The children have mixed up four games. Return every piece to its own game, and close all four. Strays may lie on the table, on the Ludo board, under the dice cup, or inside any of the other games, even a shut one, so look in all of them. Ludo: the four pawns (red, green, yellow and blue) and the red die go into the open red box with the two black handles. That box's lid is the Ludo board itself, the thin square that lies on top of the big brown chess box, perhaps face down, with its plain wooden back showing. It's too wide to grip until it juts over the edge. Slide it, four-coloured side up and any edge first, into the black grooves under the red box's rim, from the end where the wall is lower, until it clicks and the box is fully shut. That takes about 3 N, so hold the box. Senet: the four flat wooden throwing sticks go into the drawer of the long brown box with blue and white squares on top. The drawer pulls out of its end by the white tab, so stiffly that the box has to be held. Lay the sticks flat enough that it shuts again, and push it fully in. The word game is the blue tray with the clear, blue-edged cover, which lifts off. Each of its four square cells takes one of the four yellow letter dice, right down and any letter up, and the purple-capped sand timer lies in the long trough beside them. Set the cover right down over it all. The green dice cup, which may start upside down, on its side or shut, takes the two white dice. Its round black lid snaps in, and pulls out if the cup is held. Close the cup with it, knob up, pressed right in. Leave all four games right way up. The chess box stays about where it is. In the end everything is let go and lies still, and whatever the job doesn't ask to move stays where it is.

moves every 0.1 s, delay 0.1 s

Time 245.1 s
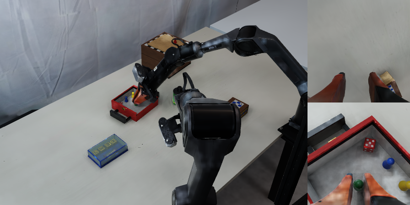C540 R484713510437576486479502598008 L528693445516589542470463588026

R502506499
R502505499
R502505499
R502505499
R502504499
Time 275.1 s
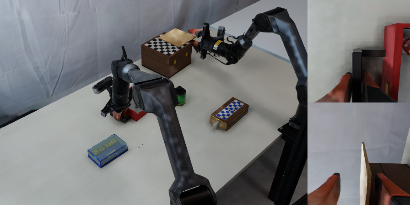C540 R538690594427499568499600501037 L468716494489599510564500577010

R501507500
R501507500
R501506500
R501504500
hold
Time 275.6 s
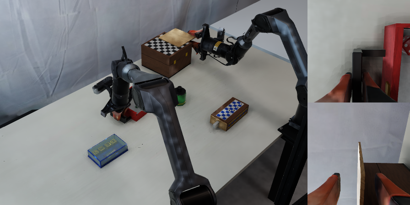C540 R538692594427500568500600500037 L468716494489599510564500577010

hold
hold
hold
R500500500500500501463
R500500500500500501463
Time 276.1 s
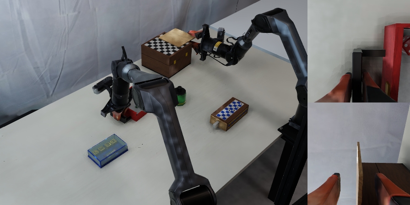C540 R538692594427500568500600499037 L468716494489599510564500577010

R500499499500500501479
hold
hold
hold
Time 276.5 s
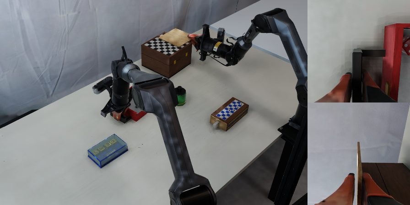C540 R538692594427500568499600499004 L468716494489599510564500577010

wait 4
R502488499
R504476498
R505464497
R504457496
R504457496
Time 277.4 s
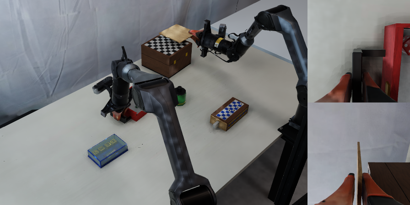C540 R539685593427499568498600499004 L468716494489599510564500577010

R505460495500500498497
R504467487505500493497
R503473478509501488497
R500480471514501483497
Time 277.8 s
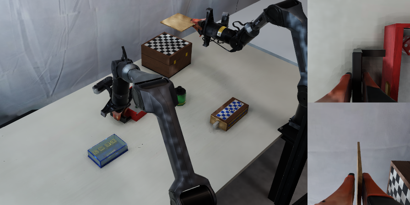C540 R540672590427499569500600502004 L468716494489599510564500577010

R498485467516500481497
R498487467517500481497
R499489468517500481497
R499490469517500481497
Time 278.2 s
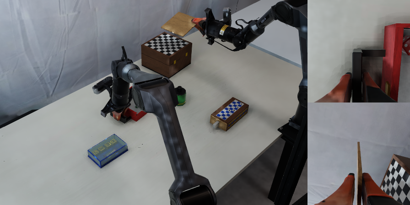C540 R540668580427502568520596519004 L468716494489599510564500577010

R499490469517500481497
R499491468517500481497
R499492468518499482497
R499494469518499482497
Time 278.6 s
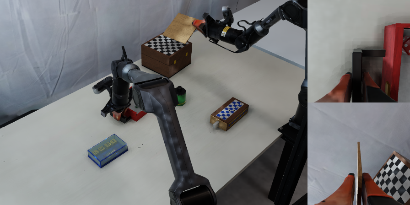C540 R540665570427504568538585536004 L468716494489599510564500577010

R500495469518498482497
R500494468518498482497
R500494468517497482497
R499496468517497482497
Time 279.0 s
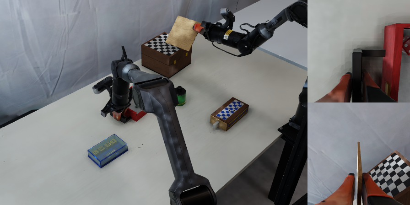C540 R540664559426506566552568552004 L468716494489599510564500577010

R499497469517497482497
R499498469518496482497
R499499469518496482497
R499500469518495483497
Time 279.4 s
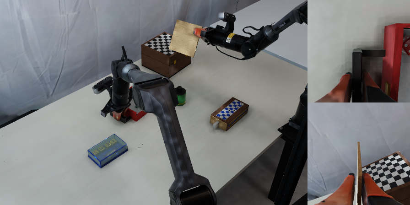C540 R540663549424508564560545566004 L468716494489599510564500577010

R499500468518495483497
R500500469518495483497
R500500469518494483497
R500501469518494484497
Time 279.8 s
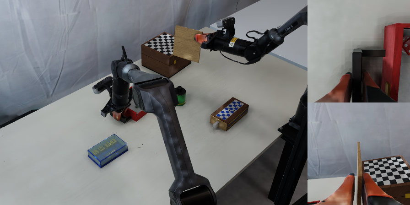C540 R540663539421510561562519576004 L468716494489599510564500577010

R499501469518493484497
R499501469518493484497
R499501469518493485497
R499502469518492485497
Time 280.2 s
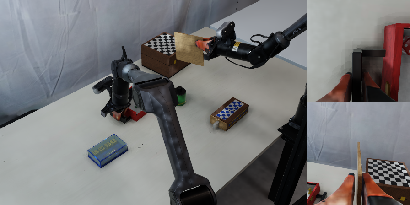C540 R540663530418512557556493582004 L468716494489599510564499577010

R499503469518492485497
R499503469518491486497 L502492497500498499491
R499503468518491486497 L504483495500497498491
R500503469518491486497 L511479485500492495491
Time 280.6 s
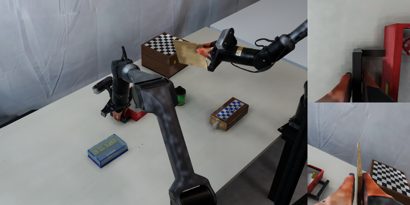C540 R540664520415514551545468583004 L468715493489599509564500577010

R499504469519491486497 L517476477500487492491
R499505470519491487497 L521476473501482491491
R499505469519490487497 L522476474502480490491
R500505470519489488497 L522479474502479490491
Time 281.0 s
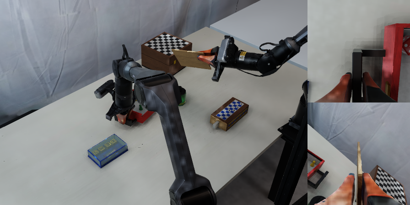C540 R540664511412517545530445578004 L474712483496600503554500584010

R499505470518489488497 L523482474502479490491
R499506469518489488497 L523485473501478491491
R499507470518489489497 L522486475501478491491
R500506480513492492497 L514487486502484494491
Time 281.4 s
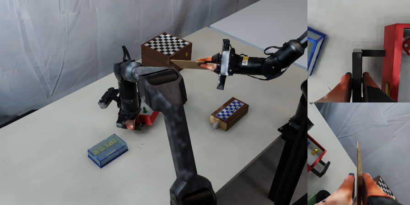C540 R539665501409520538512427567004 L481709472507600499535498594010

R500505482511493493497 L512489489502486495491
R500504483510493494497 L511491490501487496491
R500504482510493494497 L512492489501486495491
R500504486508495495497 L509492493502488496491
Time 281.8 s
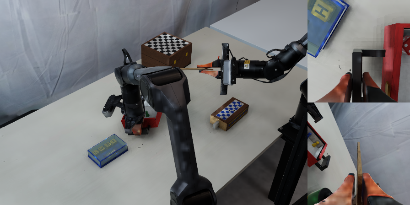C540 R539666496408522533501418557004 L486708465513599497521500598010

R500504487507495495497 L506492496502490497491
R500504488506495496497 L505493498502491498491
R499504489505495496497 L504493499502492499491
R499503489505496496497 L504494500502493499491
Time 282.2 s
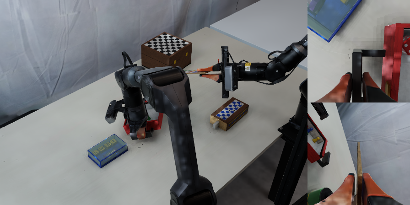C540 R539667492408523531495414550004 L489709460517598496512502599010

R500504490505496496497 L503493501503493499491
R499503489505496497497 L503493501503493499491
R499502491504496497497 L502493502503493499491
R499502493503497498497 L500493504503495499491
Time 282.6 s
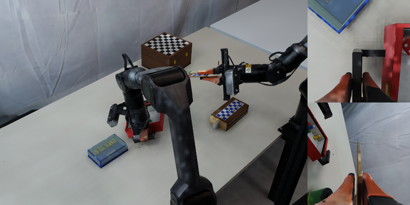C540 R539668490407525529490411545004 L491709458520598495508504600010

R499501496 L499493506504496500491
R499501497 L498493507504497501491
R499501498 L498493508504497501491
R499501498 L498493507504497501491
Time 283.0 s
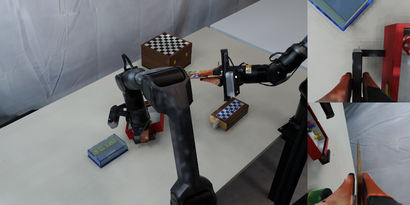C540 R539668489407525528488410543004 L491709457521598495506504600010

R499501498 L498493507504497501491
R499500498 L498494507504498501491
R499500498 L498496505
R499499498 L498498503
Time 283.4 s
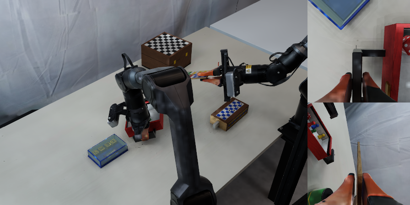C540 R539668489407526528488411543004 L491708458520598497504502600010

L499499502
L499499501
R499502490506496497497
R499506481512492494497
R499509475517490492497
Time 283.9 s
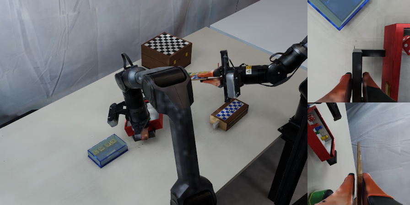C540 R539668487407527525485410540004 L491707459520598498503501600010

R499512474518489491497
R497515475518489491497
R496517475519489491497
R494521480515491493497
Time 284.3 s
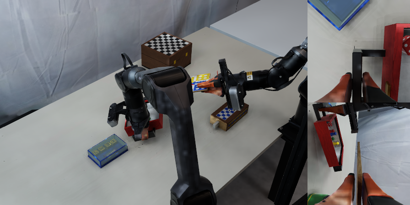C540 R538671478407531518472406518004 L491707459520598498503501600010

R492523485511493495497
R494515493506497498497
R493511497503499501497
R492510500
